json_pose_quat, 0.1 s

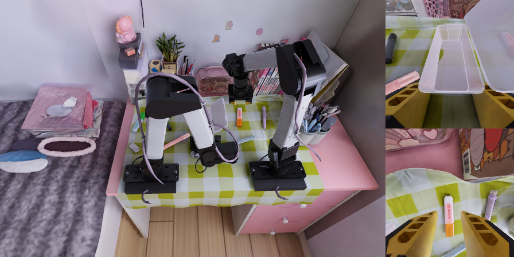R 319 -142 62, 20 -19 -96, -20 -97 15, 39. L 161 26 14, 87 1 -50, 1 -100 0, 65. Camera -382 90 743, 63 -2 -77, -3 -100 0
{"right": {"position": [0.319, -0.142, 0.062], "rotation": [0.086, 0.986, -0.092, 0.108], "gripper": 0.039}, "left": {"position": [0.161, 0.026, 0.014], "rotation": [0.001, -0.866, -0.003, -0.501], "gripper": 0.065}}

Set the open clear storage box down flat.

{"right": {"position": [0.314, -0.143, 0.038], "rotation": [0.094, 0.988, -0.085, 0.091], "gripper": 0.038}, "left": {"position": [0.161, 0.025, 0.018], "rotation": [-0.002, -0.862, -0.004, -0.507], "gripper": 0.078}}
